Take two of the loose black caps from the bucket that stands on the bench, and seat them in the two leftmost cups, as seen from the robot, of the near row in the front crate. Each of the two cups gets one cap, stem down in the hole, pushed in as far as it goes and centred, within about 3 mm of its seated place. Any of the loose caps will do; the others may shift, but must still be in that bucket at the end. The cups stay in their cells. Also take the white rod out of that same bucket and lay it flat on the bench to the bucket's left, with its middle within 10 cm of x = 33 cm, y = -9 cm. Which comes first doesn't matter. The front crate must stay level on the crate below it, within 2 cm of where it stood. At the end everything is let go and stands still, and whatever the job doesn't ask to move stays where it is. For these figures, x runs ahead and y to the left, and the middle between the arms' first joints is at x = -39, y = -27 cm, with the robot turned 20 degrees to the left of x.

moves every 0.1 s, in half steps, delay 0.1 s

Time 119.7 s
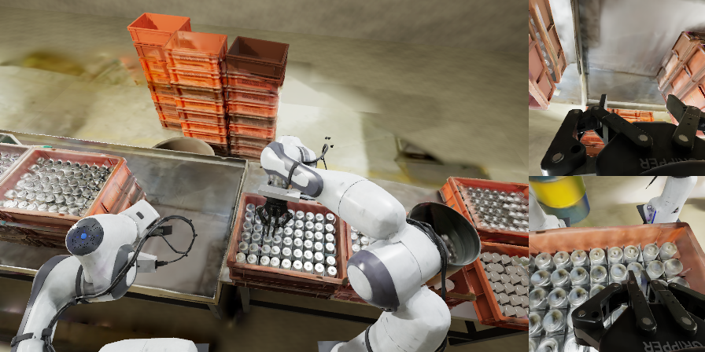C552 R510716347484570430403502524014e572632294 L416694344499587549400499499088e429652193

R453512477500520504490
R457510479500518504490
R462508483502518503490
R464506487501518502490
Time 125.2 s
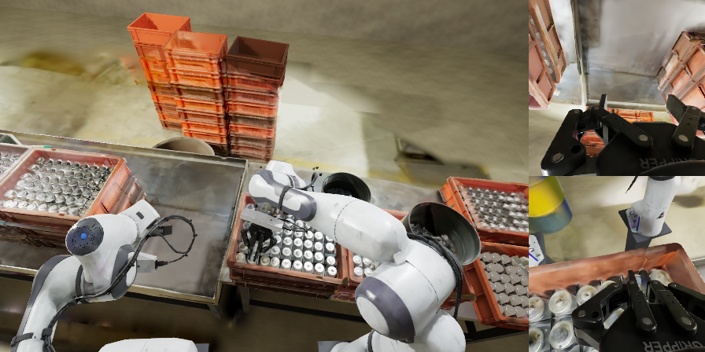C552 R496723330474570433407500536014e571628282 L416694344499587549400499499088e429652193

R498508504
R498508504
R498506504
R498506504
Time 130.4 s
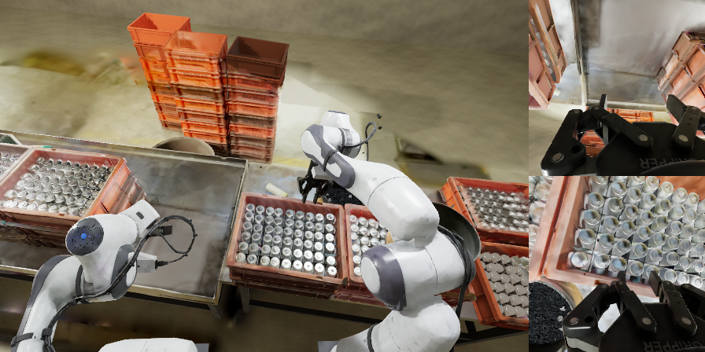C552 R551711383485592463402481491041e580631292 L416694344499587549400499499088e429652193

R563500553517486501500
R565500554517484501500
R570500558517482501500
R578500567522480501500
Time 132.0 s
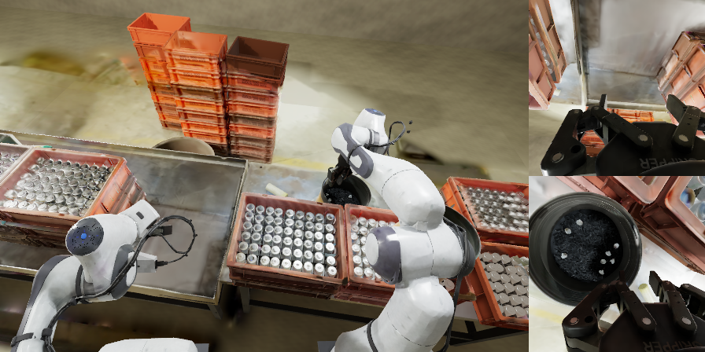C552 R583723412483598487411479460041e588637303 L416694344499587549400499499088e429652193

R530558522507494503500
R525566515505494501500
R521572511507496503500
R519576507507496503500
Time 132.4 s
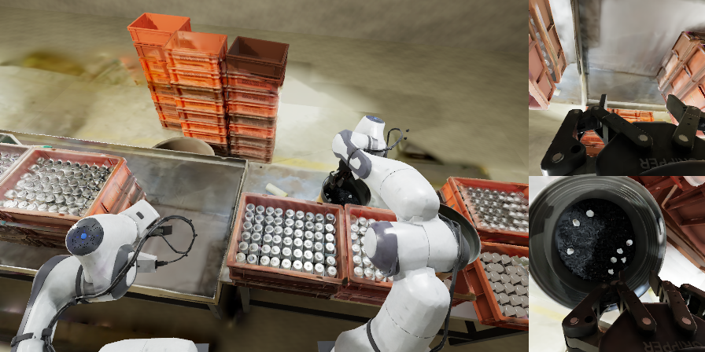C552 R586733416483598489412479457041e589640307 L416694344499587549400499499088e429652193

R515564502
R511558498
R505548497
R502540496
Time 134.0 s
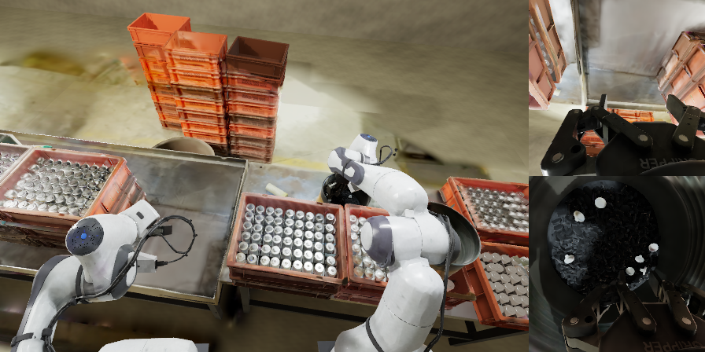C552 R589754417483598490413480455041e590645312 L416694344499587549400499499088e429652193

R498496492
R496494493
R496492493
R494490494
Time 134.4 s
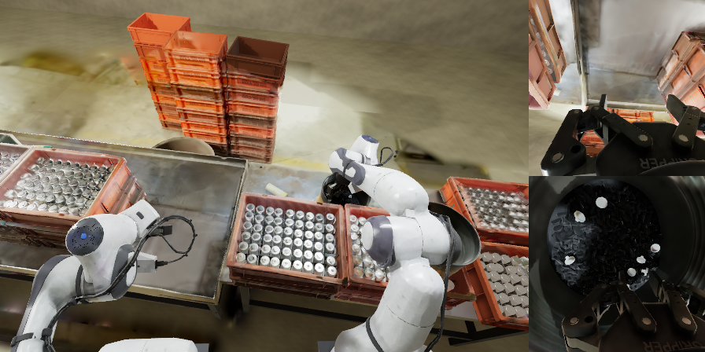C552 R589754417482598490413479455041e591645312 L416694344499587549400499499088e429652193

R497490495
R498494497
R501498497
hold
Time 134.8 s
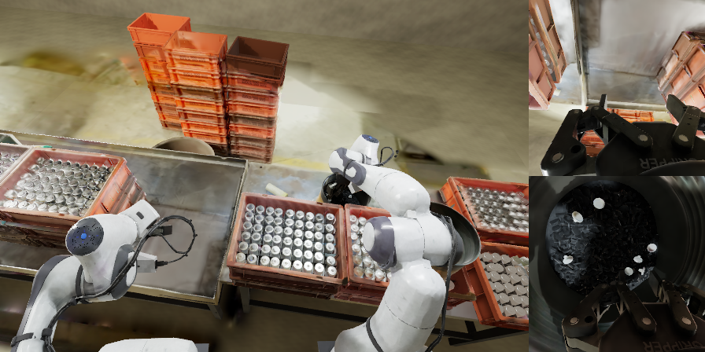C552 R588753416481598491413479455041e591644311 L416694344499587549400499499088e429652193

hold
hold
hold
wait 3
R502514503500500500485
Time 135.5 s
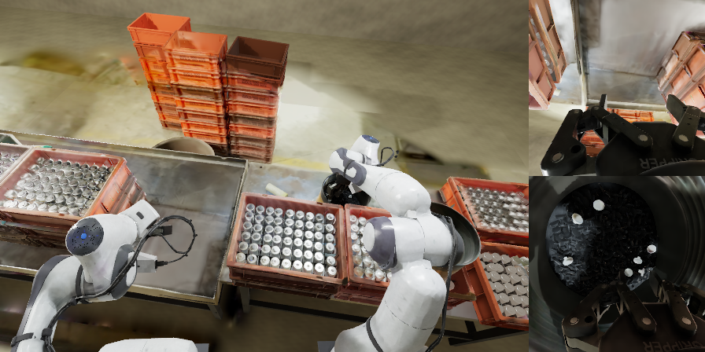C552 R588753416481598490413479455041e591644311 L416694344499587549400499499088e429652193

R503526505500498500485
R505532504500498500485
R505536504
R503536505
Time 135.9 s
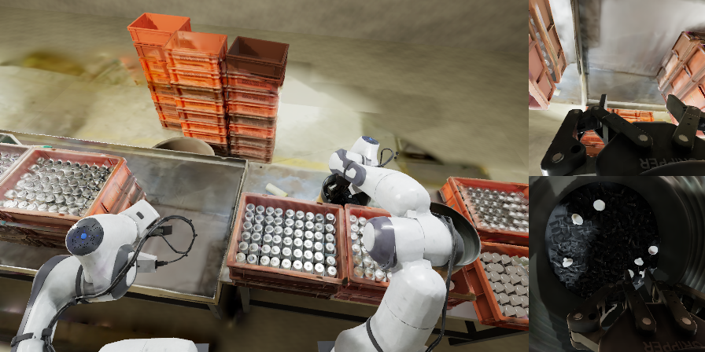C552 R589755415482598491413479455025e591644311 L416694344499587549400499499088e429652193

R501532506
R500528507
R500526507
R498524508
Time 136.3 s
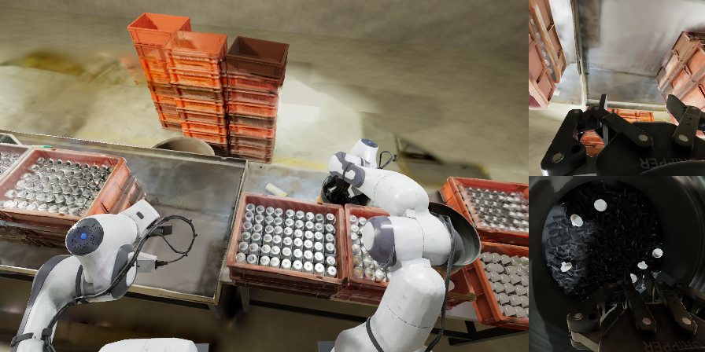C552 R589758415482598491413479455025e591645312 L416694344499587549400499499088e429652193

R497524507
R497524507
R497522507
R497518507
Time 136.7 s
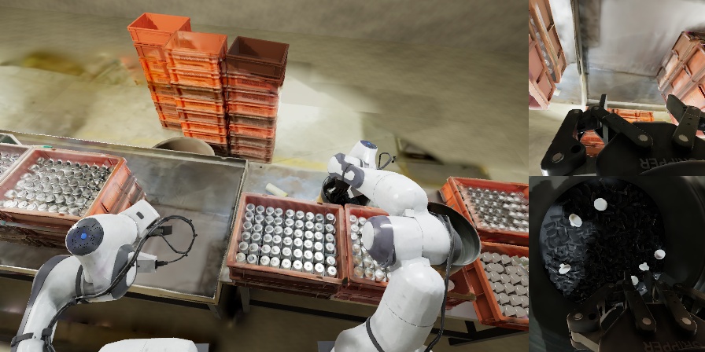C552 R589760415482598491413479455025e591645313 L416694344499587549400499499088e429652193

R498516508
R498512508
R498512508
R498512508
R498512508
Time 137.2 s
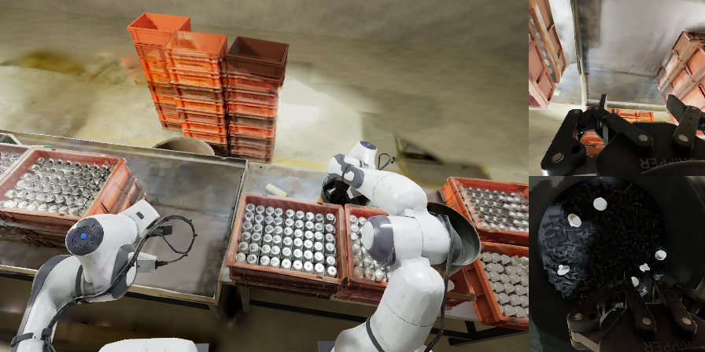C552 R589761415482598491413479455025e591645313 L416694344499587549400499499088e429652193

R500508507
R500504507
R500498507
R500498507
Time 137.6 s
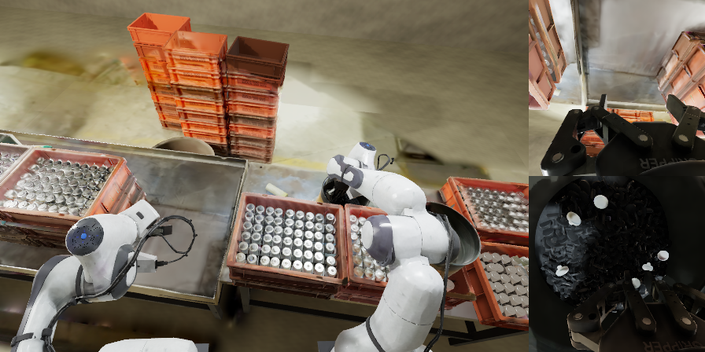C552 R589762415482598491413479455025e591646314 L416694344499587549400499499088e429652193

R500498504
hold
hold
R498498497
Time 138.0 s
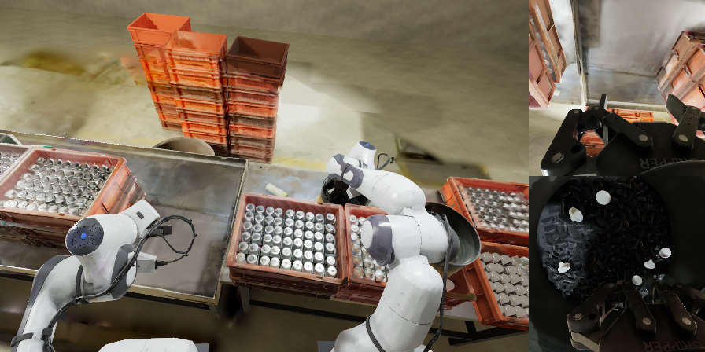C552 R589762416482598491413479455025e591647314 L416694344499587549400499499088e429652193

R500498496
R500498496
R500498496
hold
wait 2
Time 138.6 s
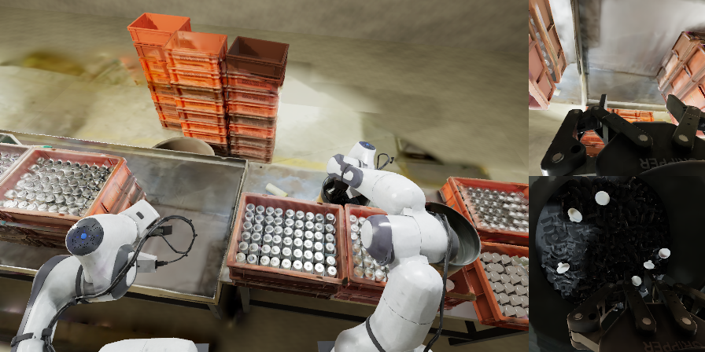C552 R588762416481598490413479455025e591647314 L416694344499587549400499499088e429652193

hold
R500500500500500500475
R501500502500500500475
R501500502500500500476
R501500502500500500486
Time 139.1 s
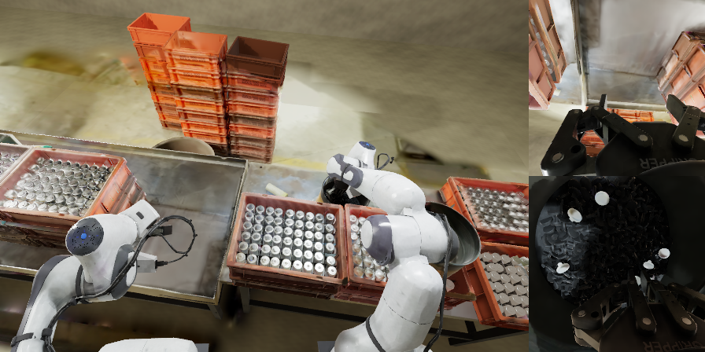C552 R588762416481598490413479455014e591647314 L416694344499587549400499499088e429652193

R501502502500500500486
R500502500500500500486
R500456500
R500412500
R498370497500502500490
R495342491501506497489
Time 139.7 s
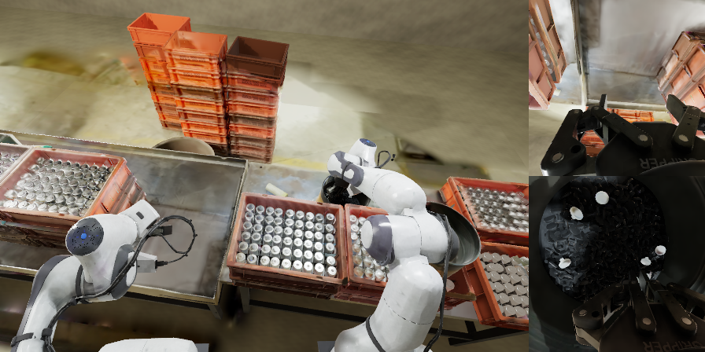C552 R588755417481598489414478454004e591645312 L416694344499587549400499499088e429652193

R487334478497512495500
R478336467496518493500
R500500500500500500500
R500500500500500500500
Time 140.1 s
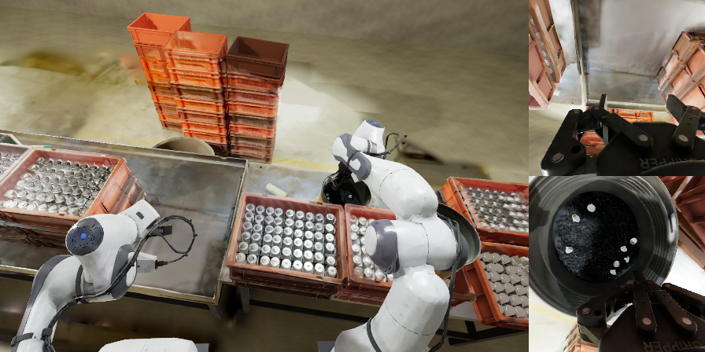C552 R585732416481598490413478457001e590641308 L416694344499587549400499499088e429652193

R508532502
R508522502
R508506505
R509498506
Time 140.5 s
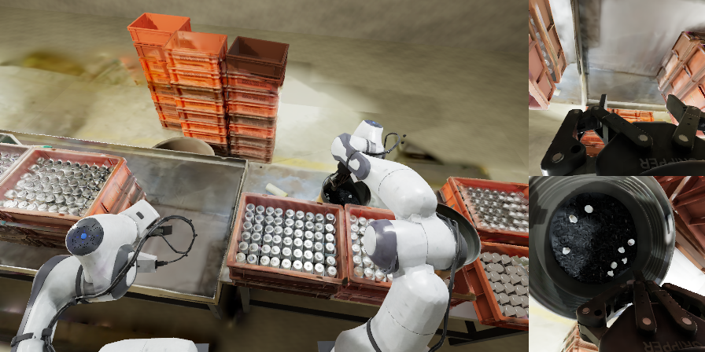C552 R585736415481597487413477456001e590641308 L416694344499587549400499499088e429652193

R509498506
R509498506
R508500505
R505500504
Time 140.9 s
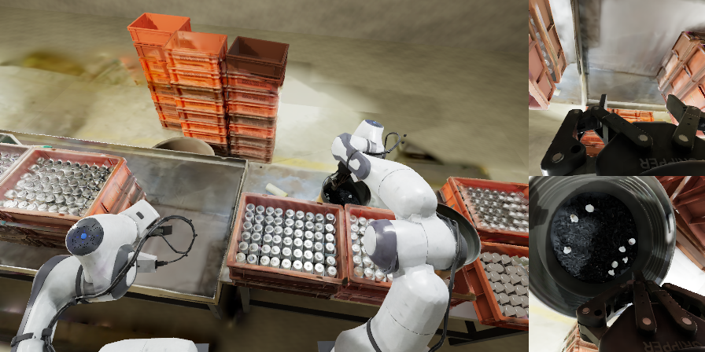C552 R586736416481597488413477456001e590641308 L416694344499587549400499499088e429652193

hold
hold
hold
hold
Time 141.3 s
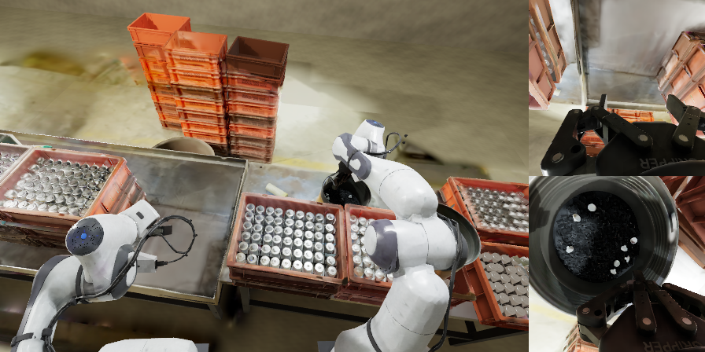C552 R586736417481598489413478456001e590641308 L416694344499587549400499499088e429652193

hold
R498502497500500500540
R498502497500500500540
R498502497500500500540
R498502497500500500540
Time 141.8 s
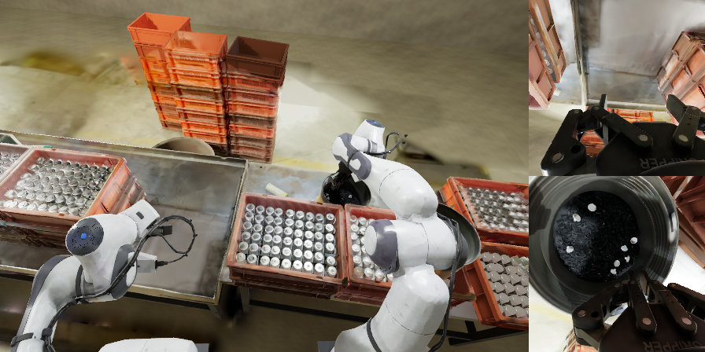C552 R586736417481598489413478456025e590641308 L416694344499587549400499499088e429652193

R498502497500500500540
R498500497500500500533
R499500498500500500521
R499498498500500500509
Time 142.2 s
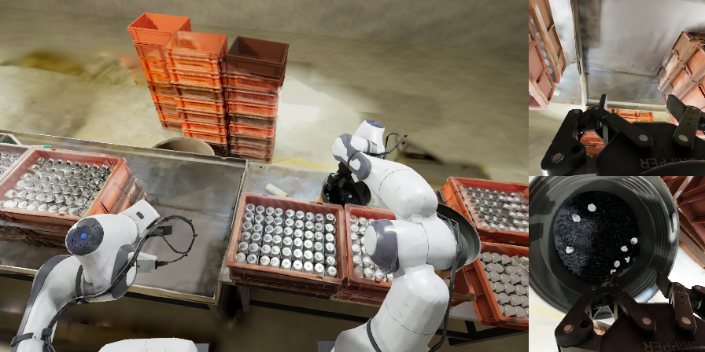C552 R586736416481597489413478457070e590641308 L416694344499587549400499499088e429652193

hold
hold
hold
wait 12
R522516482491500489470
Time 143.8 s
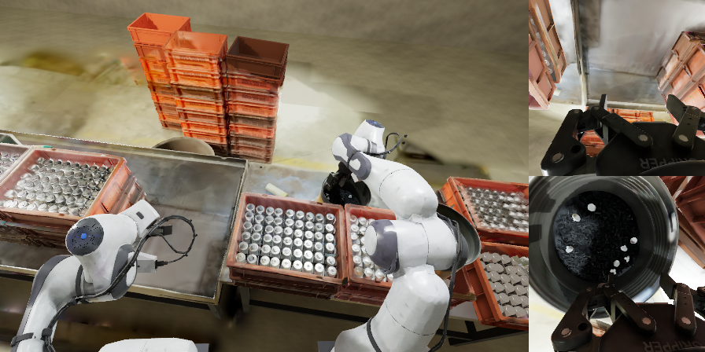C552 R586736416481598489413478456070e590641308 L416694344499587549400499499088e429652193

R544530469483500480470
R551532465481500476471
R567540460477498470487
R576546459474498464500
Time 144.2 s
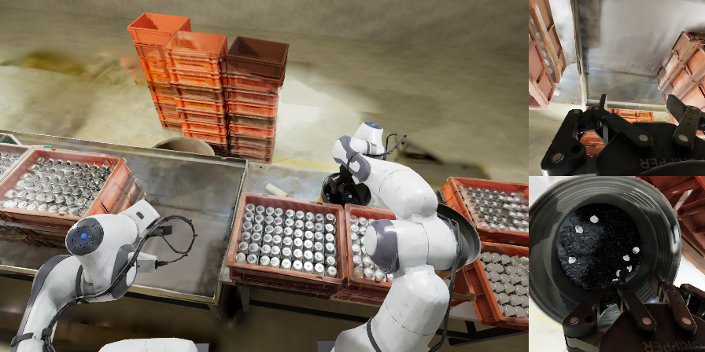C552 R591739411486598483412480458040e590641308 L416694344499587549400499499088e429652193

R566542470476498468500
R565548472475498466500
R565548477475498466500
R566544479477498465500
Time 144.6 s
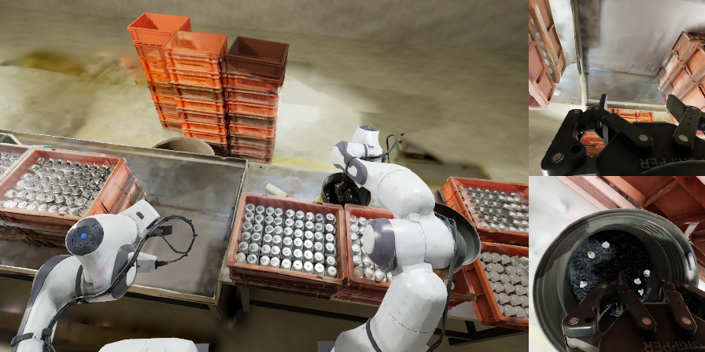C552 R598744404498596472410487459041e590642310 L416694344499587549400499499088e429652193

R553534491481498472500
R547526497484498474500
R547522500486498476500
R545518501486498476500
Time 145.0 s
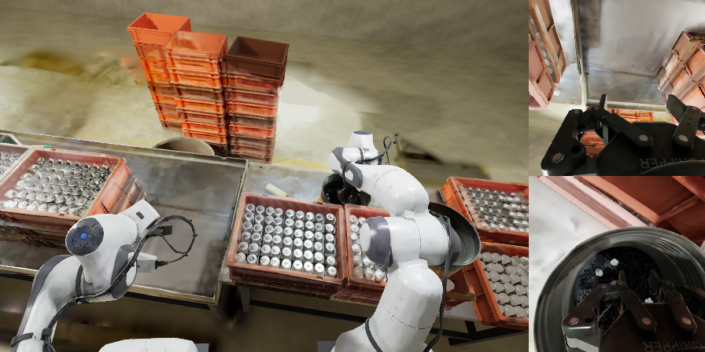C552 R603749400506594465409491459041e589644312 L416694344499587549400499499088e429652193

R544518504487500478500
R539516507489500478500
R537516508489498478500
R537514508490498480500
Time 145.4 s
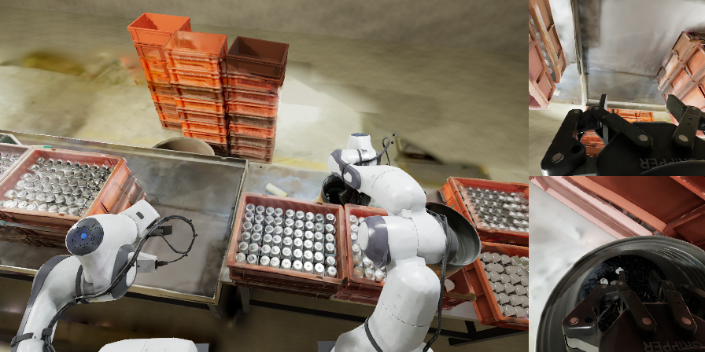C552 R606751398511592461409493460041e589645313 L416694344499587549400499499088e429652193

R537514508490498480500
R536512509490498480500
R531510512491498482500
R525506515492498484500
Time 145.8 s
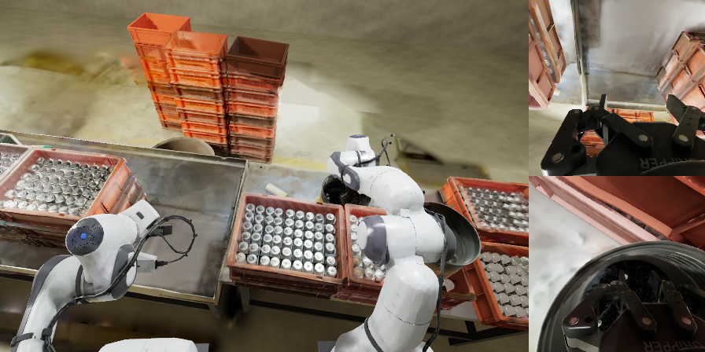C552 R608752397513590459409495460041e589646314 L416694344499587549400499499088e429652193

R523504519493498485500
R523504519496498486500
R525504518496498486500
R519504519498498489500
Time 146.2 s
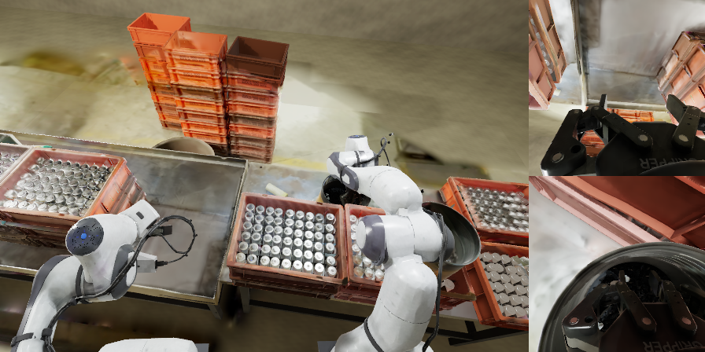C552 R610753397516589458409497459041e588647315 L416694344499587549400499499088e429652193

R510502517499500494500
R507496515
R503494510
R502492503
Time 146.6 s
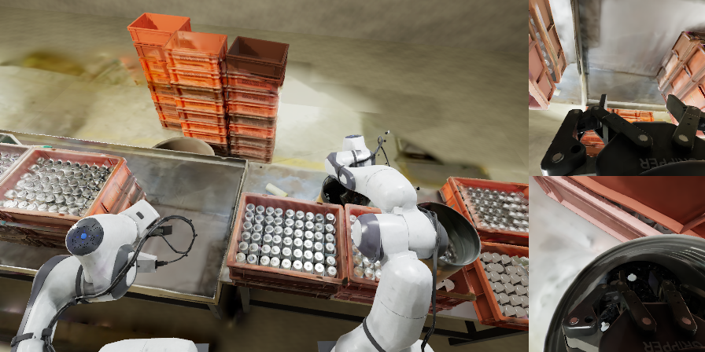C552 R611753399519588457409500459041e588650317 L416694344499587549400499499088e429652193

R501494497
R500498496
R499498494
R499498494
R499498494
R499498494
R499498494
R499498494
R499498494
R499498494
R499498494
R500498496
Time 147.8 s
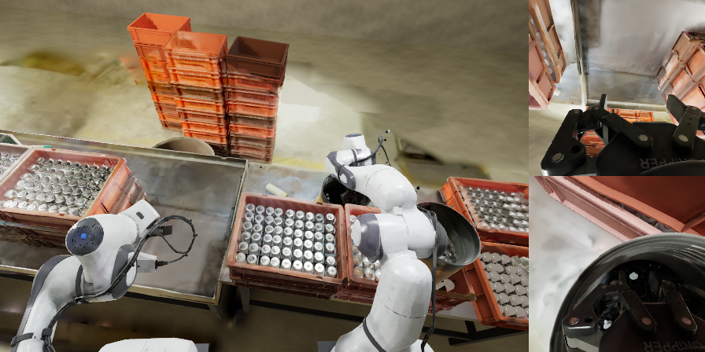C552 R611753399519588457409500459041e588650318 L416694344499587549400499499088e429652193

hold
hold
hold
R497502502
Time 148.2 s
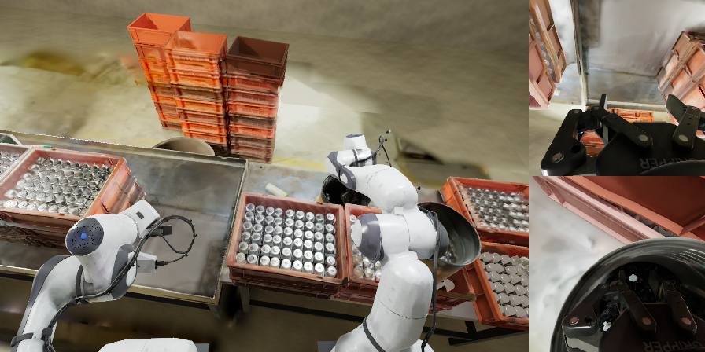C552 R612752398519588457409500459041e588649317 L416694344499587549400499499088e429652193

R498502504
R498504504
R492516514500498500494
R488526523500500500494
R488528526500500500494
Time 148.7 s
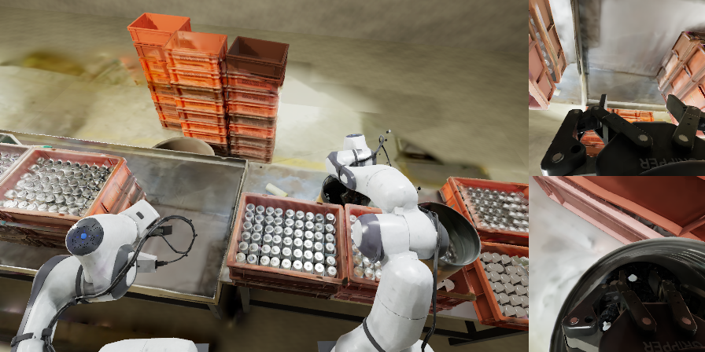C552 R611753399519588457409500459035e588649317 L416694344499587549400499499088e429652193

R494536520
R499540514
R503540512
R503534510
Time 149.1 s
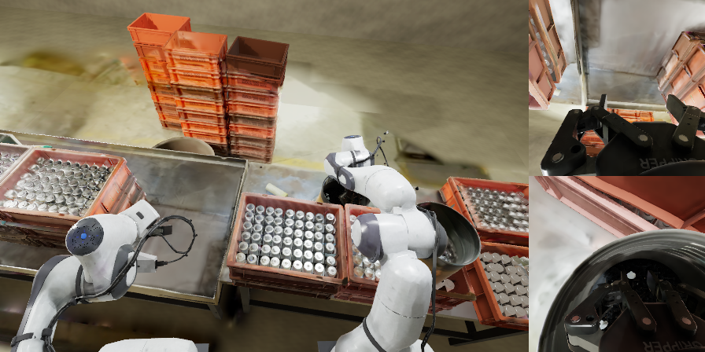C552 R610756399519588457409499458035e588650318 L416694344499587549400499499088e429652193

R504530507
R506528506
R505528504
R507528503
